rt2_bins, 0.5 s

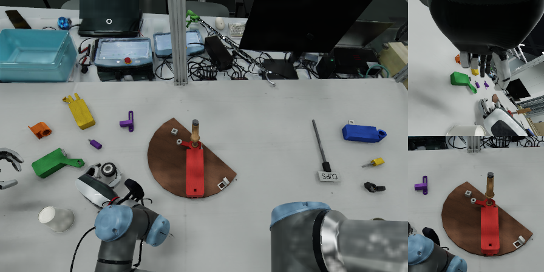R 510 276 39, 70 -9 -71, 12 99 0, 72, tips -28 95 198, -28 180 198, -52 159 185, -19 106 114, -62 116 85. L 456 478 200, 18 -98 -7, -95 -19 23, 61, tips -66 -92 182, -64 -171 185, -84 -159 173, -37 -102 119, -79 -117 77. Camera 186 -29 844, 50 -7 -86, -6 -100 5

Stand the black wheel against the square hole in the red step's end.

0 130 128 126 128 128 128 80 128 128 128 128 128 128 128 128 128 128 128 128 128 128 128 128 128 128 128 128 128 110 128 128 128 128 128 128 128 128 128 128 128 128 128 128 128
